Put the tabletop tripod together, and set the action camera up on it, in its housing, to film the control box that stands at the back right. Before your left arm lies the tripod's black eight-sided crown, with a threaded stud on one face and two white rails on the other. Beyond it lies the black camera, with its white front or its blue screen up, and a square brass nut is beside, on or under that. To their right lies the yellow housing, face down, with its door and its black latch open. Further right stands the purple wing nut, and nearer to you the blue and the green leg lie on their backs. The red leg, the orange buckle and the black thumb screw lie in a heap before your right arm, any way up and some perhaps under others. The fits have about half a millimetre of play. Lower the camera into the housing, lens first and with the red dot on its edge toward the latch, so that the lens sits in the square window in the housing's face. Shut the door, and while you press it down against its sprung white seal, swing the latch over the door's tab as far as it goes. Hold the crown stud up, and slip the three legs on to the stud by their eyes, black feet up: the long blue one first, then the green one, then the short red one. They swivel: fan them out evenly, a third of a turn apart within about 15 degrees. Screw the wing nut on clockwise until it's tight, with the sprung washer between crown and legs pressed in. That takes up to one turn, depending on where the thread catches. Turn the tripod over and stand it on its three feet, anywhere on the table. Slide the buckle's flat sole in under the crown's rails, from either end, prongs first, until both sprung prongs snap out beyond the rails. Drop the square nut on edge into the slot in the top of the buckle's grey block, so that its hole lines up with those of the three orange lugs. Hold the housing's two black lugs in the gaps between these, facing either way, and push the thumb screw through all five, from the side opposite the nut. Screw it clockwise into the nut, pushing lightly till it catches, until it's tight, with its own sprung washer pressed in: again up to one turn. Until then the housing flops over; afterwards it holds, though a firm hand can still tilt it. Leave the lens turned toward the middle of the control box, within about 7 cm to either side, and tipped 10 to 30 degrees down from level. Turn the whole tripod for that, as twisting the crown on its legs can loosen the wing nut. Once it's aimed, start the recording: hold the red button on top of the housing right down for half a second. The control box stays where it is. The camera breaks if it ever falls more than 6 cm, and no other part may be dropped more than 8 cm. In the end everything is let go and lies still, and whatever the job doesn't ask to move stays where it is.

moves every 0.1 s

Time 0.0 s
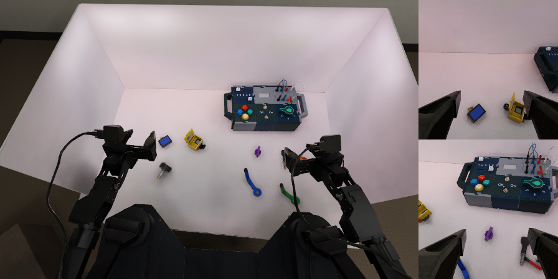C565 R567652313480558579598507519069 L443646323515543589599489488069

R502503502500497494500 L501504505496499498500
R504507505500493488500 L501507510492498497500
R508514509498486477465 L502515520483495494500
R512518513497482469465 L502518528478493492500
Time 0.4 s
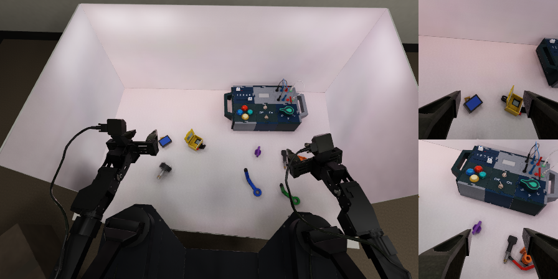C565 R569656315483564575594487532048 L443651327515556582598483494069

R513519514496478466478 L502524531475491492500
R513518515496475466500 L502527532475490493500
R515519514495474467500 L501531531475489494500
R515520514495473469500 L499533531475488495500
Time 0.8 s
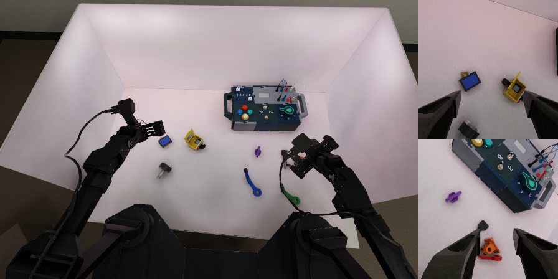C565 R574665319491575565564454561035 L445664337511579560596476515069

R515520513494472470500 L499537529475487496500
R516521512493471471500 L498539527476486497500
R517522510492469473500 L497542524476485498500
R517523509491468474500 L496545522477485499500
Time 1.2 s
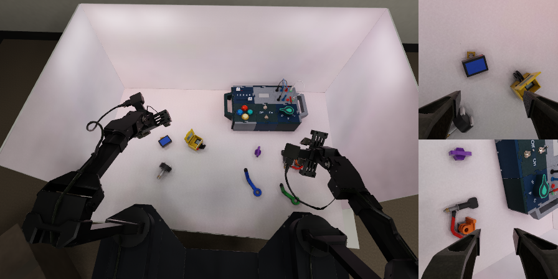C565 R580675322498584554515447584035 L445682345506595531590482539069

R517523508490468477500 L495548518477484501500
R516524507490467478500 L493549515477484502500
R517525505489466480500 L493549512480486503500
R517525504488464481500 L493549509483487503500
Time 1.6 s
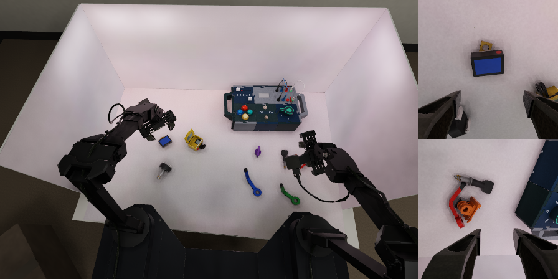C565 R586685322502592540462464585035 L445703348499600502582500558069

R517526503488463483500 L494536507492492502500
R518527501488463485500 L495523506498496502500
R517527499488463487500 L496506507
R517527497487462488500 L496497508
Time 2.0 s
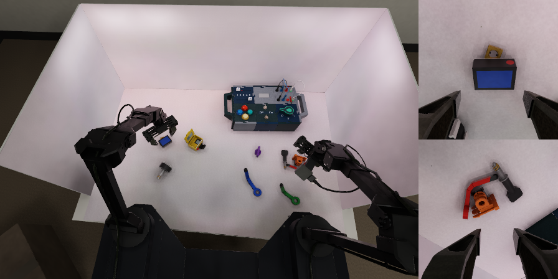C565 R592696321504597525421488560035 L444714347497600494579506561069

R515529498488465491500 L497491508503499500500
R514532498490469493500 L497491508503499500500
R509528501494481496500 L497490508503499500500
R505522503498491498500 L497491507
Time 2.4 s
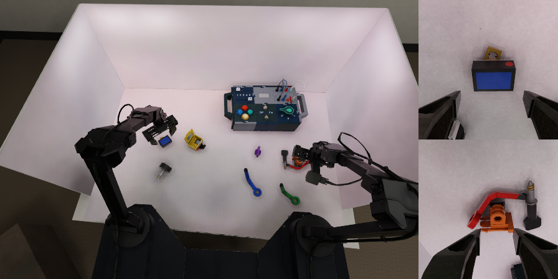C565 R596708320504599514405500531035 L444713348497600494579506561069

R502511504500497500500 L498491506
R502503503 L498493504
R501498502 L499494504
R501497503 L500496502
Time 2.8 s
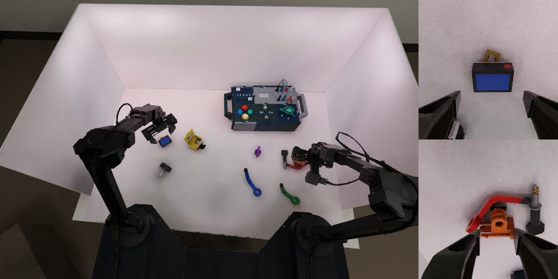C565 R596711320504599514405500530035 L443712349497600496578505562069

R501497502 L500497501
R501497502
R500497502
R500497502
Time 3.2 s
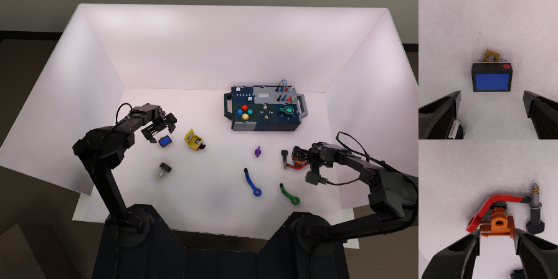C565 R596710321504599514405500530035 L443711349497600497578504562069

R500497501
R500497501
hold
hold
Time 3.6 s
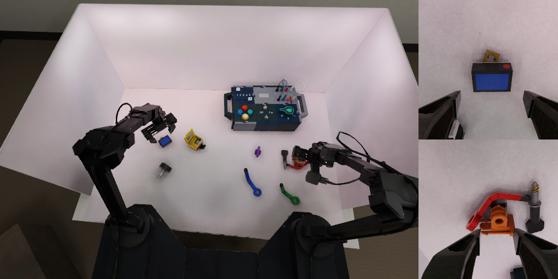C565 R596710321504599515405500530035 L443711349497600497578505562069

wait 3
R500502501 L501506499
R500505500 L500512497
R500510501 L499521497
R500514500 L499528495
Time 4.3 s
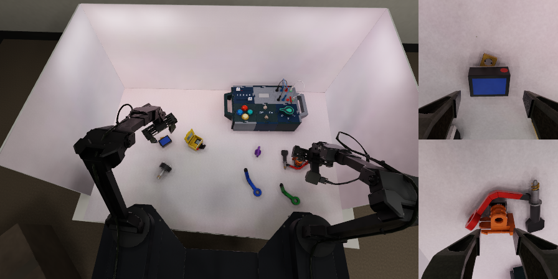C565 R596711322504599516405499530035 L443714350497600499578503562069

R499514499 L498527493498499501500
R499515500 L499524493
R499516499 L499521493
R499513499 L499517493
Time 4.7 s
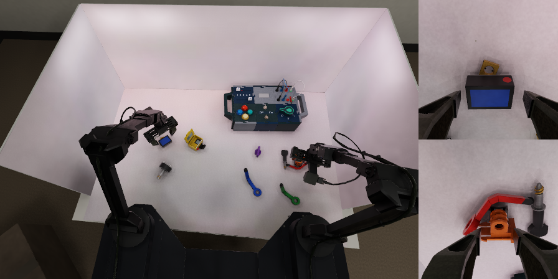C565 R596715322504599516404499529035 L443720350497600499578503563069

R499511500 L499512493
R499511500 L499510493
R499512500 L499508493
R499511499 L499508493
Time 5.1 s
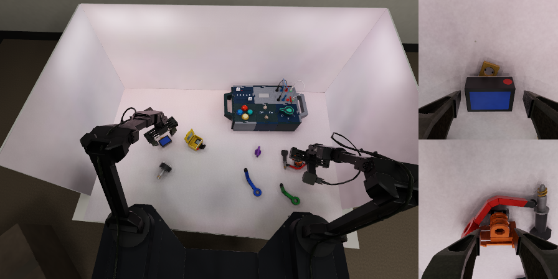C565 R597717323504599516404499530035 L443720350497600499578503563069

R499511499 L499508493
R499511499 L499508493
R499508499 L500505495
R499505498 L500503497
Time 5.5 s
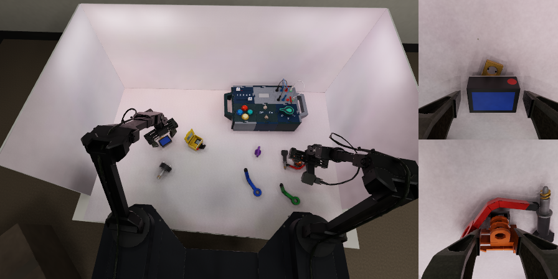C565 R597719323504599516404499529035 L443722349496600498578504563069

R499504498 L500502498
R498504498
R498504498
R499503498
